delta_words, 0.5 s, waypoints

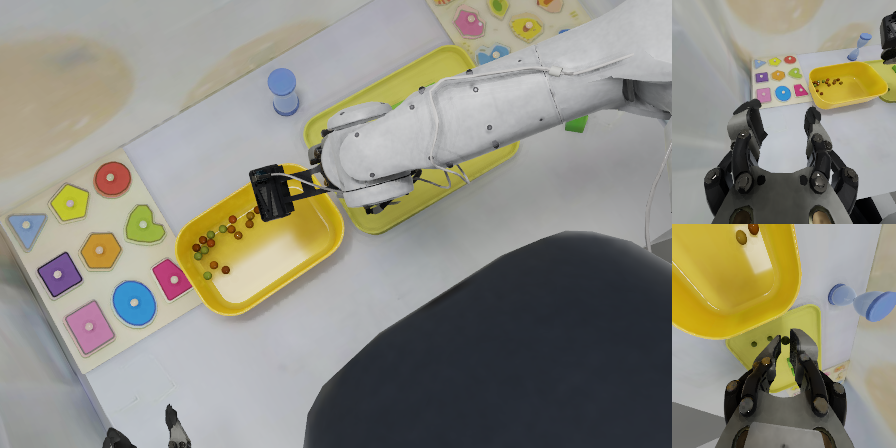R -9 937 266, -20 95 22, -27 -27 92, 11. L -227 839 -84, -36 34 87, 92 0 39, 54. Camera 1025, 0 98 19, 100 0 0

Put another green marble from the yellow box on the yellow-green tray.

R right 28 down 48 away 26 cw 1 close 6 L up 1 tipaway 0 open 1
